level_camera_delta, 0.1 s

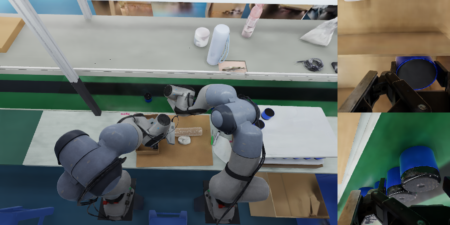R 176 1182 722, 51 82 27, -48 1 88, 87. L -91 1145 393, -21 98 0, 1 0 -100, 60. Camera 1218, 1 88 47, 100 -1 0

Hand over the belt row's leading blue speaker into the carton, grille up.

R497512510500500501501 L499517494499500499459
